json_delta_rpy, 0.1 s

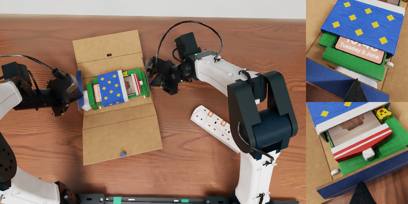R 398 10 73, 5 71 -70, 99 -10 -3, 0. L 339 264 88, 38 -63 -68, -84 -54 3, 0. Camera 43 1 750, 39 1 -92, 2 -100 -1

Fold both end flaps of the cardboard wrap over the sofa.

{"right": {"position": {"x": -0.7, "y": 0.7, "z": -5.9}, "rotation": {"roll": -0.5, "pitch": 0.2, "yaw": 0.1}}, "left": {"position": {"x": -1.7, "y": -0.6, "z": -6.9}, "rotation": {"roll": 0.0, "pitch": 0.2, "yaw": 0.0}}}
